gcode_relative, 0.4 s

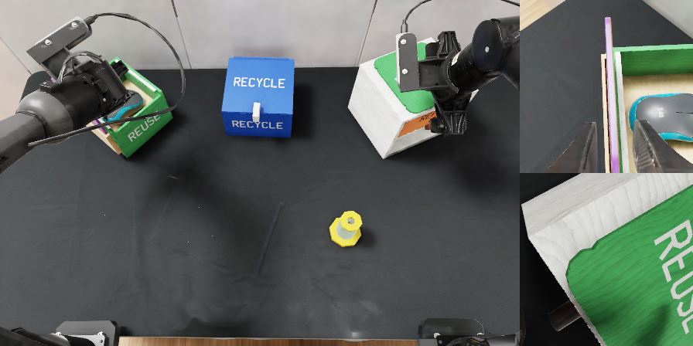R 416 -287 167, 36 0 -93, 93 1 36, 98. L 413 329 188, 47 53 -70, 75 -66 0, 20. Camera -1 -5 718, 44 3 -90, 0 -100 -3

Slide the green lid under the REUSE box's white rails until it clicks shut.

T1 G91 G1 X7.8 Y0.2 Z-15.1 A0.0 B0.0 C0.0 S98.3
T2 G91 G1 X0.0 Y0.0 Z0.0 A0.0 B0.0 C0.0 S20.0
